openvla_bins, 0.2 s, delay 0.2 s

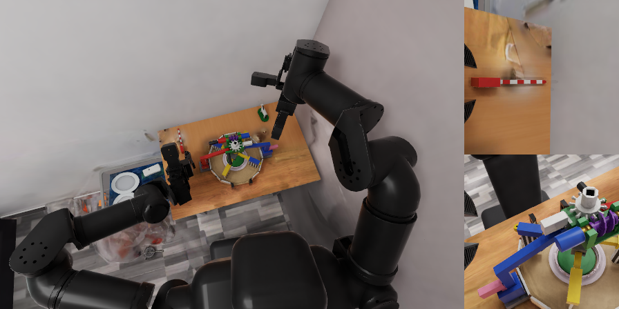R 150 -70 746, -17 76 63, 26 -58 77, 24. L -205 5 884, -17 -43 89, 97 -25 7, 29. Camera 908, -1 -31 -95

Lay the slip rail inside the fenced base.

128 128 128 128 128 128 65 128 128 128 129 128 126 81
